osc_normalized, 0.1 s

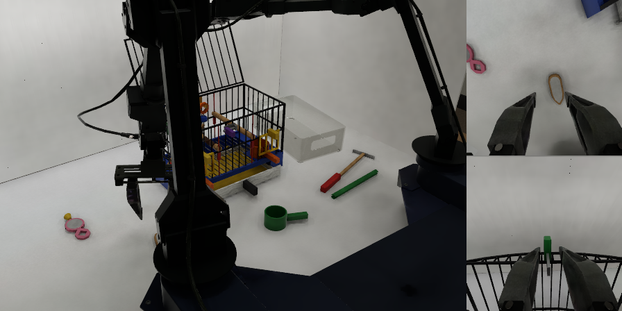R 600 -14 354, 94 1 -33, 2 -100 1, 29. L 271 242 71, 3 4 -100, -46 -89 -5, 46. Camera -485 553 668, 72 -48 -50, -56 -83 0

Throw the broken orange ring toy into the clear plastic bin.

[-0.066, -0.001, 0.025, 0.000, 0.000, 0.000, 0.12, 0.003, 0.019, -0.001, 0.013, -0.010, -0.057, -0.33]
